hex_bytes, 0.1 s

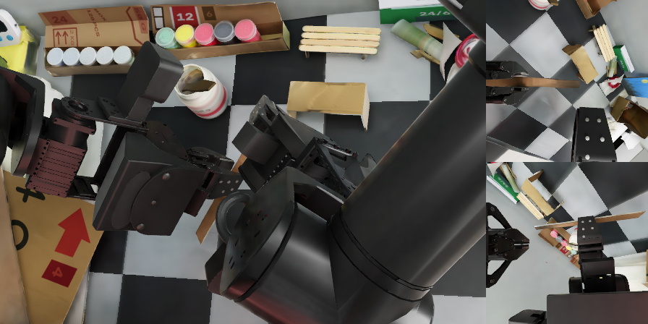R -168 623 240, -38 55 74, -61 -75 24, 0. L -240 710 199, 54 84 6, 58 -32 -75, 16. Camera 852, -28 92 28, 96 29 0

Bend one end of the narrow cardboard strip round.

8057F28207EE8077D0FFF8148047FB7E680A811FFF
